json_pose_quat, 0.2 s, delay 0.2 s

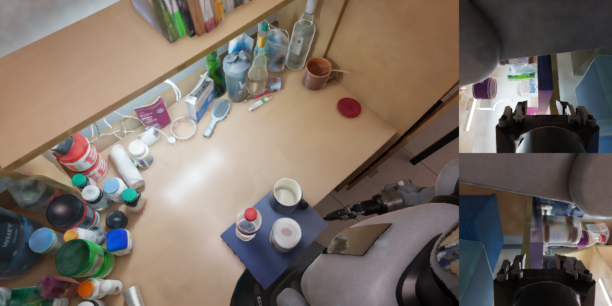R 116 -178 18, 47 88 0, 0 0 100, 52. L 117 143 19, 84 -54 0, 0 0 -100, 51. Camera 173 202 995, 31 -27 -91, -65 -76 0
{"right": {"position": [0.116, -0.178, 0.018], "rotation": [0.169, 0.171, 0.686, 0.687], "gripper": 0.052}, "left": {"position": [0.117, 0.143, 0.019], "rotation": [0.338, -0.338, 0.621, -0.621], "gripper": 0.051}}

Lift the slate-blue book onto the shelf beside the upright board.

{"right": {"position": [0.132, -0.155, 0.017], "rotation": [0.170, 0.170, 0.685, 0.687]}, "left": {"position": [0.131, 0.124, 0.016], "rotation": [0.338, -0.338, 0.620, -0.621], "gripper": 0.052}}
